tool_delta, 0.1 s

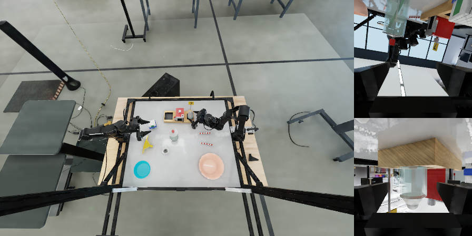R 100 965 470, -76 32 56, -59 1 -80, 80. L -226 860 332, 96 19 20, -24 22 95, 80. Camera 1026, -2 91 42, 100 3 0

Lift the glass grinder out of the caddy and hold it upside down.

R499500512499500500500
